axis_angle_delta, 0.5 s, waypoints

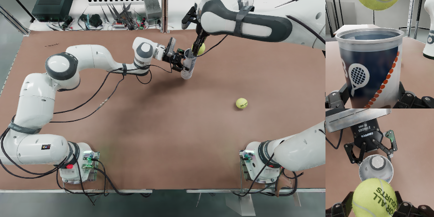R 508 -163 320, 0 0 -100, 87 -49 0, 67. L 521 -141 176, -24 -94 -25, -97 25 0, 74. Camera -54 19 936, 35 1 -94, 0 -100 -1

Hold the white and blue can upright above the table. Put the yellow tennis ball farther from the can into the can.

right position: 1.2 1.9 -1.4; rotation: 0.63 0.70 0.32 0.1; gripper: 2.7
left position: 0.0 0.0 0.0; gripper: 3.4
